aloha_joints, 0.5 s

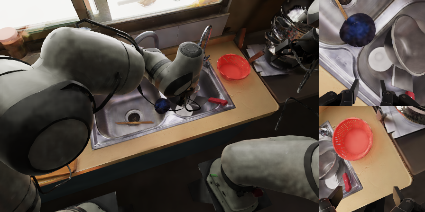R joints -11 -20 -38 -140 0 128 -20, 324 -628 431, 20 8 -98, -47 -86 -17, 88. L joints -33 29 -24 -112 18 143 -112, 359 -231 260, 6 -9 -99, 70 -71 10, 41. Camera 2 3 978, 45 -14 -88, -29 -96 0
[-0.571, 0.506, -0.418, -1.962, 0.309, 2.504, -1.963, 0.46, -0.193, -0.349, -0.671, -2.446, 0.001, 2.233, -0.344, 1.00]

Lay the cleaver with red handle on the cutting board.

[-0.650, 0.693, -0.423, -1.710, 0.337, 2.460, -1.855, 0.46, -0.191, -0.352, -0.672, -2.446, 0.002, 2.233, -0.344, 1.00]
